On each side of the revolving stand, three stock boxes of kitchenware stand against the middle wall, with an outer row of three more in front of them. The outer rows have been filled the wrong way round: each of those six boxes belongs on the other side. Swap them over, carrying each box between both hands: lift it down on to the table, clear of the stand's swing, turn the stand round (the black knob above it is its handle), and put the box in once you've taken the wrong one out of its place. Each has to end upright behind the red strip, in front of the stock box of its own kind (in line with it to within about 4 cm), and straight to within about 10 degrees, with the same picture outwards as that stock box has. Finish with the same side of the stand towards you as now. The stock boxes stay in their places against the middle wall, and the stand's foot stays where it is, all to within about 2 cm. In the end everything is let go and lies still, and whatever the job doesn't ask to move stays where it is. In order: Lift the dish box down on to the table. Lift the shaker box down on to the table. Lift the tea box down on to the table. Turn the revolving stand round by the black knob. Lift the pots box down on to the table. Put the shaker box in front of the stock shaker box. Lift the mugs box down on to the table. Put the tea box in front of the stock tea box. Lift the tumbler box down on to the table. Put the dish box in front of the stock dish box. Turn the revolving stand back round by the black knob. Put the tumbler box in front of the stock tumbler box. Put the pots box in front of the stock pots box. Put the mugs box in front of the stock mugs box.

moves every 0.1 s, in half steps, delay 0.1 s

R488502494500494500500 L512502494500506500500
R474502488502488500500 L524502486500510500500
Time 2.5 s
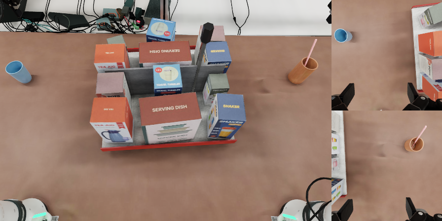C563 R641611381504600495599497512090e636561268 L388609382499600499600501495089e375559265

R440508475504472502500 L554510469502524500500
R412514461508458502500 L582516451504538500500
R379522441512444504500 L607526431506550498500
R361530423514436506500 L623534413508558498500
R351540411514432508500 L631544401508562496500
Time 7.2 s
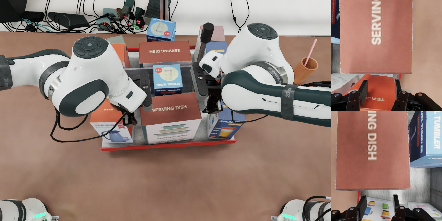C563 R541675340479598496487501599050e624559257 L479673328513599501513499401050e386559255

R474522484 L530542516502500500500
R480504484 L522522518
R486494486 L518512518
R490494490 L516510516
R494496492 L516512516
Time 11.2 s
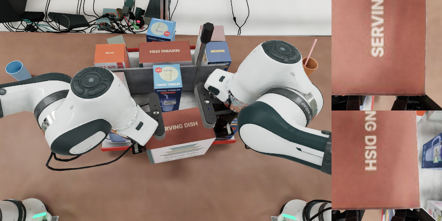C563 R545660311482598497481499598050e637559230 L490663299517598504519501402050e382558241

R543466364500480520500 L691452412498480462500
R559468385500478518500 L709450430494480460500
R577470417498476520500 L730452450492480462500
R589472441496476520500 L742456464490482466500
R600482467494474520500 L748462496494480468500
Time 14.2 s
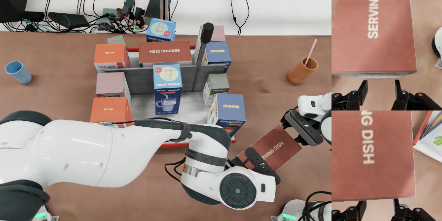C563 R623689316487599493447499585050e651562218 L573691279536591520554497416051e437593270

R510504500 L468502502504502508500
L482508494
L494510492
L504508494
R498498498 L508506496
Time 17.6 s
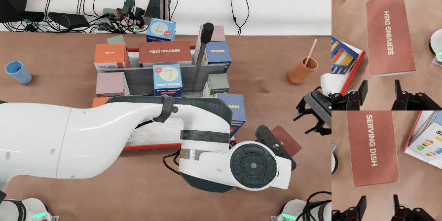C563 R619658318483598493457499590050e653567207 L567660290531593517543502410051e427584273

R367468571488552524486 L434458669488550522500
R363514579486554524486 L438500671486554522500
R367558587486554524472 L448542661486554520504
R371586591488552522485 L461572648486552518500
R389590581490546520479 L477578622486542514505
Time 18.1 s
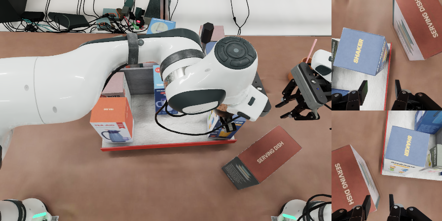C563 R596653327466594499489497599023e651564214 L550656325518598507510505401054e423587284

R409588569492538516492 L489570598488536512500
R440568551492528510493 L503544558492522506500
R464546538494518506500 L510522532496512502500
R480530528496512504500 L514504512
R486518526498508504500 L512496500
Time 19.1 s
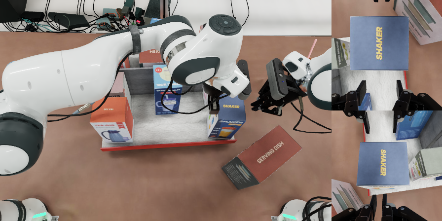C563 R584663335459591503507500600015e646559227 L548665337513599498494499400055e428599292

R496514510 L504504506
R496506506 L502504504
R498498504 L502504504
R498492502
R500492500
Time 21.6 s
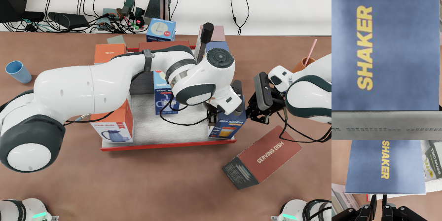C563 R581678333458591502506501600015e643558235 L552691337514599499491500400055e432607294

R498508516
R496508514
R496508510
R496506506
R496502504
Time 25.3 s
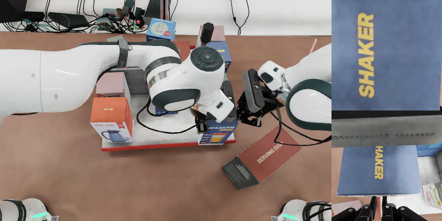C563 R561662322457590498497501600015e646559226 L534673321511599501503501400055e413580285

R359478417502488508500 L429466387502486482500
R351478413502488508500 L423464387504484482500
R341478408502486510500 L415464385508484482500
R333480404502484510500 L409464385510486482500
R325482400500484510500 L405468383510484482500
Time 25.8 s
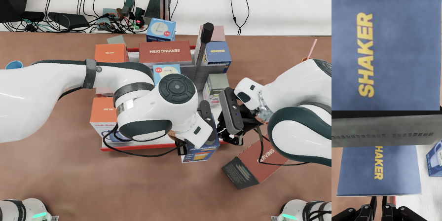C563 R542661304456590493488502599015e646559227 L515672301509600502511501401055e399566268

R317486398498484512500 L405472383510482482500
R309494398498482514500 L399480389510480482500
R305500398498482516500 L397486397510480480500
R301510396498482516500 L399498399508480480500
R299518396496484516500 L403508403510480478500
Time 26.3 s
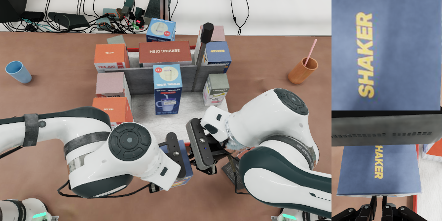C563 R519664283454588486475502597015e638558233 L492675275507600503524501403055e384559238

R305528398498484514500 L409520409508480478500
R309536402498486514500 L417530413508480478500
R321540410498486514500 L431540425504480478500
R333542418498488514500 L445548435502482480500
R355540435498492514500 L470554454500484480500
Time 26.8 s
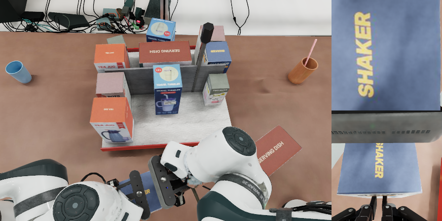C563 R496676263455587481464502593015e621559244 L470687253507600503533500406055e368562220

R373538449498494516500 L488558470498484482500
R398530471500498514500 L508546498502488482500
R416524487502498512500 L524536516504490482500
R432514495502500510500 L536524524502492482500
R444506499502500508500 L544514528502494482500
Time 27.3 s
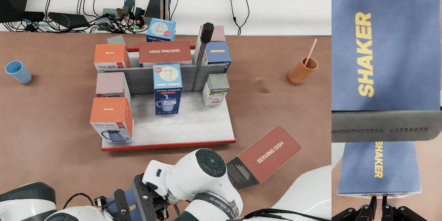C563 R488689256455587479462503593015e608563251 L462699246507600504535501406055e365563219

R460500506504498506500 L532506526500494486500
R474496510506498502500 L518500526500494490500
R502490522506498500500 L486496518500494494500
R530492532506498496500 L456498510500494498500
R530492530506498496500 L458498510500494498500e446520461
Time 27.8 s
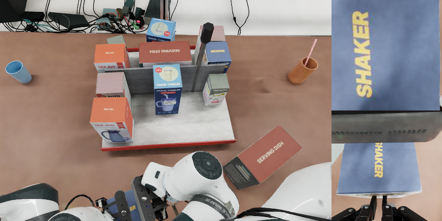C563 R488691257456587480463503593015e605564253 L462702244506600502535500406055e368562221

R530490528506498498500 L460496518502494496500e448520461
R530490520506496498500 L468492532504494496500
R528490516506496498500 L472492538506494496500
R528488516506496498500 L472494538506496496500
R528488516506496498500 L472496536506496496500
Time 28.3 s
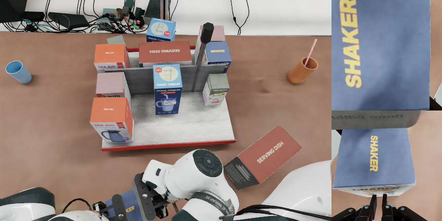C563 R489692258456587480464503593015e606564252 L460702242506600501536498407055e366562220

R526488514506496498500 L478494536506496496500
R520490508504496498500 L488490530506496496500
R512492502 L500486520504498496500
R504496498 L506488510
R498500496 L508492502
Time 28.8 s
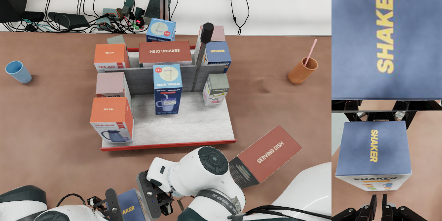C563 R493690260457588482462500592015e609562251 L456702247507600503538500407055e362564217

R496504496 L506498498
R494506498 L504502496
R494504500 L504504494
R494504500 L504504494
R494504500 L504504494
R494504500 L504504494
R494504500 L504504494
R494504500 L504504494
R494504500 L504504494
R494504500 L504504496
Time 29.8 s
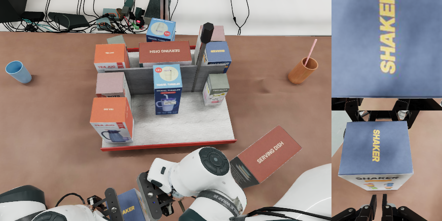C563 R493690260457588482462500592015e609562251 L456701247508600504538501407055e361564216

R494504500 L504502496
R494504500 L502502498
R494502500
R494500500
R494498502
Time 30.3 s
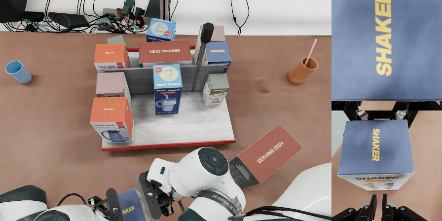C563 R493690260457588481462501592015e609562251 L457702246507600502538500407055e362564217

R496498502
hold
hold
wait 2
R502486500 L500484502
R502470500 L500470502
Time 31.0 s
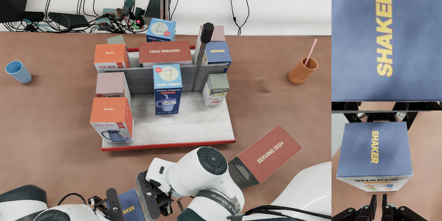C563 R492690260457588481462501592015e609562251 L457702246507600502538499408055e361564216

R502438500 L500440500
R506410500 L498414500
R510376508 L492380514508502498500
R514350516502502498500 L486358528512504496500
R512336546504508492500 L475340568516508492500
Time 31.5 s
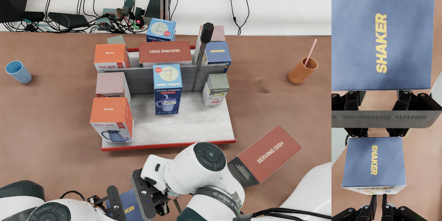C563 R489678261457588481462501592015e613561249 L459690246506600498538495408055e354568213

R509332572506512488500 L463334600516512488500
R501342606506518484500 L451334640516516484500
R491356628506520480500 L442340667516520482500
R481382644504524478515 L436356685514520482484
R471404648504524476515 L436370691514522484484e506512476
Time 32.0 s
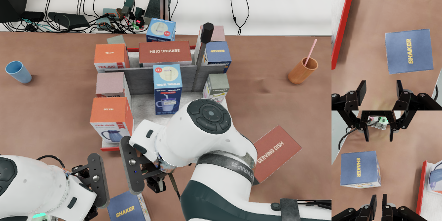C563 R489650281465593491472499596015e619559248 L454660270518598502526497404055e341576207

R457454648500524476530 L438410691512522484467
R445498647498522476518 L440442691510522486482
R439542645496522476522 L444494687508522488475
R437568645496522474509 L452536690506522488491
R441576633496520476507 L462566680502522492492
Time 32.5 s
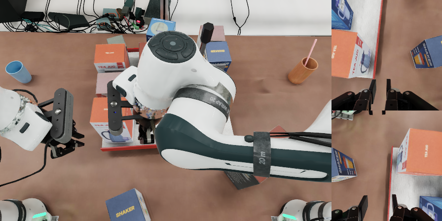C563 R485647312480598500489498599052e608566262 L442648305535594504512500401014e344573210

R443572621496520478500 L468580670500522494500
R449552587496514484500 L477572636500518500500
R455534558496510488500 L487556606500514502500
R464510520498504492500 L503530560500508502500
R472492496 L514510528500506502500
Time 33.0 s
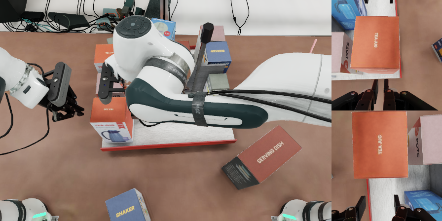C563 R480661333490600499500501600053e593579277 L434661330539592501502500400014e353562228

R480482480 L520496508
R486480476 L518492498
R490482476 L516492496
R492486478 L514494494
R492490480 L512496496
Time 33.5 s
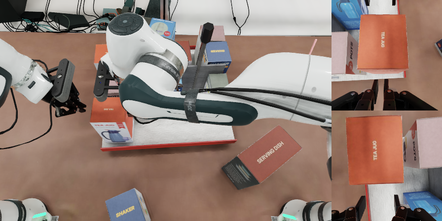C563 R478660332491600499500501600053e590582279 L436661331539592500500500400014e355561232

R496492486 L508496496
R500496494 L504498498
hold
hold
hold
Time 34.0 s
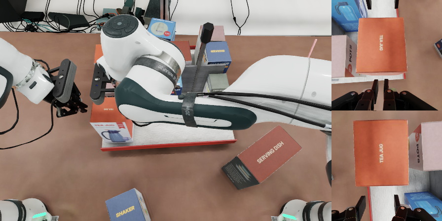C563 R477659331492600500499500600053e589582278 L437660331539592500499500400014e355561232

hold
R500498496
R500498496
R500498496
R500498496
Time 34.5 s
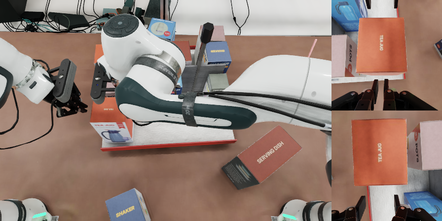C563 R477659331492600500500500600053e589582278 L437660331539592500500500400014e355561232

R500498496
R500498496
R500530496 L500518498
R500562496 L500536498
R500606496 L500560498
R496642500 L502582498
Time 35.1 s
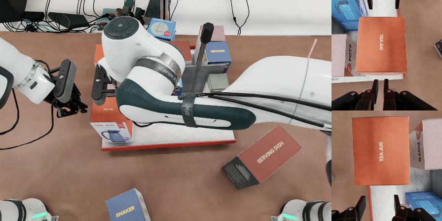C563 R478663330492600499499501600053e589583278 L437662331538592500501500400014e356560234

R490638502 L508582498
R484622506 L512574500
R476576508 L518548502
R470540510504500504500 L520528502
R456510508506500508500 L526510502504504494500
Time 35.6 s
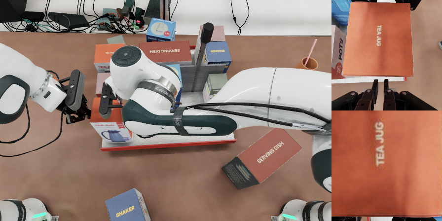C563 R476683329492600497499503600053e587586281 L440673330537593500502499400014e359559239

R442496507506500512500 L532498500504504494500
R432494501506500516500 L536490500504506492500
R428496499506500518500 L542488498504506492500
R426492499504500518500 L544480498504506492500
R426488499504500518500 L544474498504504492500
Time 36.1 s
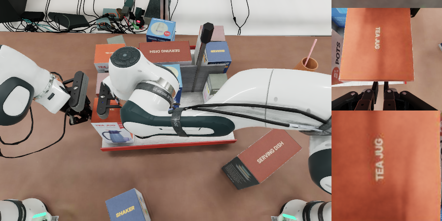C563 R474681329490599497499503600053e586587281 L441673330538593500502499400014e359559239

R426470499504500518500 L542456500506504490500
R426454499504500518500 L542440502506504490500
R434436493504500518500 L544422500506504490500
R442424487504500518500 L544410498506504492500
R454414476504502518500 L554398485506504492500
R464408466502504518500 L564392475506506492500
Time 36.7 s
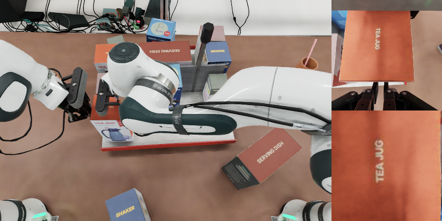C563 R475675330491600498499502600053e588584279 L442666331539592499501499400014e358559237

R480412452502506518500 L578400461504506492500
R491422442502508520500 L588410451504508490500
R509438426504510520500 L603432447504508492500
R523450416504510518500 L615452445506510492500
R537462404506512520500 L631462437504512492500
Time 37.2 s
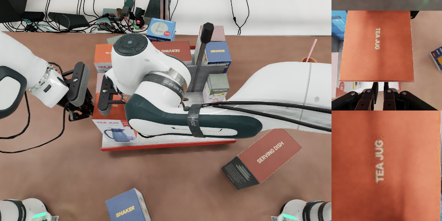C563 R483666322491600498503502600053e596575273 L450658325539592498497499400014e357560234

R547468394506514520500 L643468431504512492500
R559470383508516520500 L659470420502514490500
R571468377510516520500 L673472414502514488500
R581470373510518520500 L687476406502514488500
R589472371510518522500 L695480400500514488500
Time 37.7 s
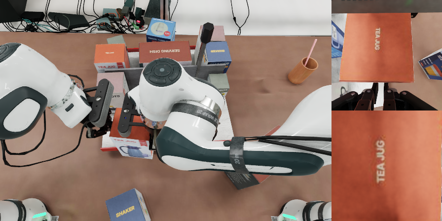C563 R501665302491600499513502599053e612563257 L469657308537593495487500401014e360559236

R593478369510520522500 L703488392500516486500
R597484369512520522500 L709494386500516486500
R595496371512520522500 L711506382498516484500
R593504373512520522500 L711514376498516482500
R583518379512520524500 L705526378496516482500
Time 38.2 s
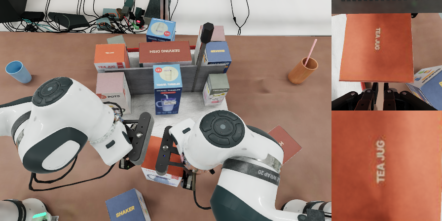C563 R526669276492600499525503597053e634558235 L495661285537592490475500403014e371558242

R575528387510520524500 L699534380496516480500
R559536403510518522500 L683540392498514482500
R545540418508516522500 L669542402500512482500
R519548436506512520500 L645542421500508484500
R498554450504510518500 L625540435500506486500
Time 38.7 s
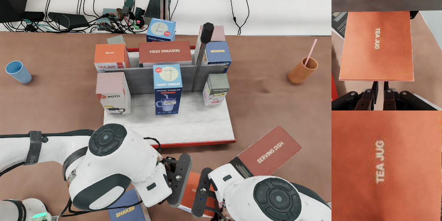C563 R546682252492600500535503594053e651561222 L516674265539591485465500406014e389559249

R476542482506506518500 L600532459500504486500
R462530504508504518500 L582526475502502486500
R450518516506502518500 L566514487502500488500
R442510517504502518500 L556508489502500490500
R454506510502502514500 L536504494502500494500
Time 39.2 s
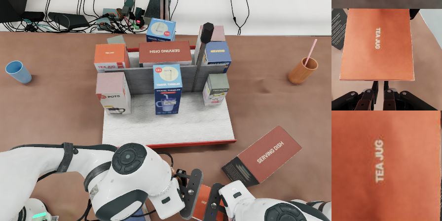C563 R552693249491600503536500593053e653562221 L522685261538591485464499407014e400562253

R470504506500502510500 L520504496502502496500
R504500498500502504500 L490500506504502500500
R538504492500502500500 L458502516504502504500
R538502492 L458502514
R532498494 L460500514
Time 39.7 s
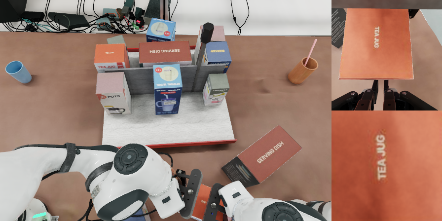C563 R555696247494600501537501593053e652561222 L520687261537592484464498407014e401562253

R518492502 L464496514
R510488504504500506500 L468494514
R508488506502500506500 L470492516
R508490504 L470494516
R506490504e528510486 L472494514
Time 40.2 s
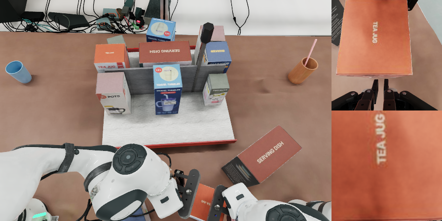C563 R556695247493600501537501593053e654562221 L519687262537592485464498407014e400562253

R504492504e520510486 L478494510
R502496504 L488496506
L496500502
hold
R500504498 L506504500
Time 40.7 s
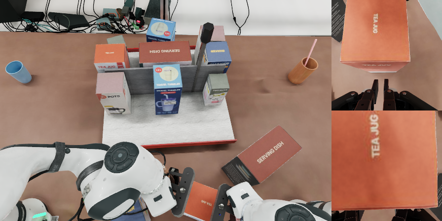C563 R557694247491600502537501593053e658563220 L515686263536592486464500407014e397561252

R498504498 L508504500
L508504500
L508504500
L508504500
R498502504 L508504500
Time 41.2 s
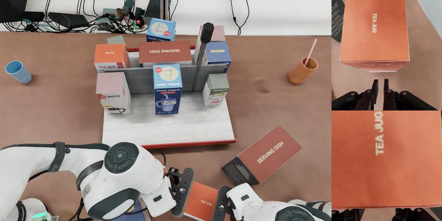C563 R557694247491600503536501593053e658563219 L515686263536592486463500407014e397561252

L508504500
L508504500
L508504500
R496502496 L508504500
R496502496 L508502500
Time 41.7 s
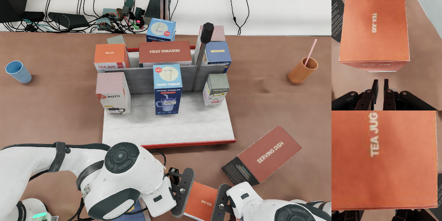C563 R557694248491600503537501593053e658563219 L516686263536592486463500407014e397561252

R496502496 L506500500
R496500496
R496500496
R496500496
R498502496
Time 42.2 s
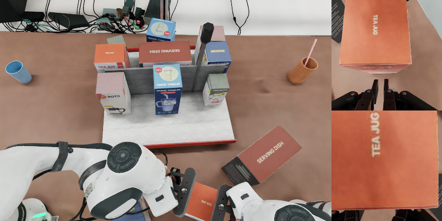C563 R557694248491600503536501593053e657563219 L517686263536592485463500407014e398561253

hold
hold
hold
hold
hold
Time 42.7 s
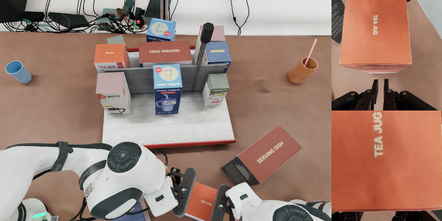C563 R557695247492600502536501593053e657563220 L517686263536592485463500407014e398561252

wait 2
R500488502 L498486500
R500476502 L498474500
R500452502 L498448500
R502428504 L496424500
R502396510 L492392498
R506374516508500504500 L488370498
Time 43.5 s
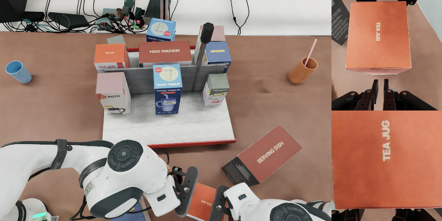C563 R555689245493600498537504593053e660565218 L518680263536592486463500407014e394560251

R510350538512502506500 L476350504
R513338556514504508500 L464340508500498500500
R511328598516510514500 L438334521500494502500
R509324630516516518500e547554438 L416330529502490504500
R508322666518520520509e515536444 L392330539502486504500
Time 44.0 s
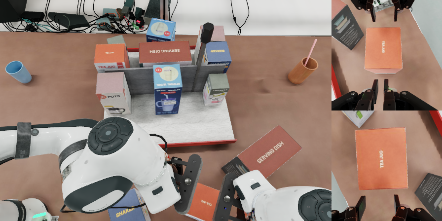C563 R553662254488599501540504591053e669570212 L513652266536592486465500406014e379558244

R508324688518522522509 L378330545502484504500
R506328700520524522518 L370340547502484504500
R504334702520524520510 L368350549502484504500
R500348700520524518514 L370372547502484504500
R492360698518524516505 L374390545502484504500
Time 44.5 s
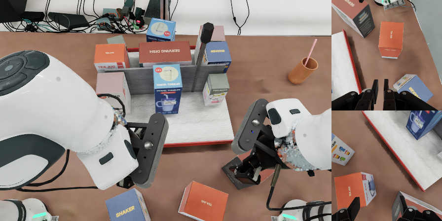C563 R553629290472595515555503583071e664571208 L491622278534594492475500403014e359560234

R482382702518524516505 L378432545500484506500
R476398708518524516500 L380466543500484506500
R474422710520524516500 L380518543500484504500
R476438710520524516500 L378558541500484504500
R476466710522524514500 L374596539500486504500
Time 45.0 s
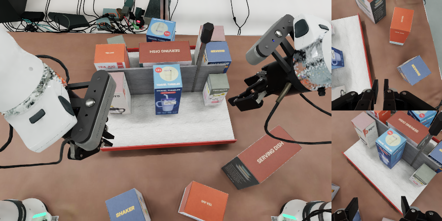C563 R550610328463588531569503573076e652563217 L470616290531595496488500401014e348564227

R476486708522524514500 L370614537500488504500
R468520710524522512500 L374614537502490500500
R462546712524522512500 L378610537504492498500
R454568698520520510500 L394594531504494496500
R450582687518520510500 L408580525506496496500
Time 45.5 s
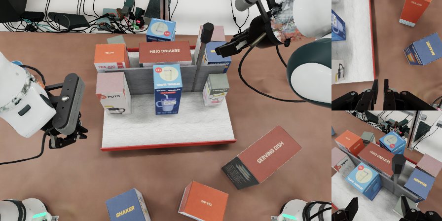C563 R547615367461579548579502562076e638558236 L447636300525597497500497400014e342569220

R447572645514514506500 L438552513506500496500
R447560607510508504500 L462530504506502496500
R453532562508504502485 L482512496506504494500
R460508532506502502485 L494502494506506494500
R472488510506500502472 L496500494506508494500
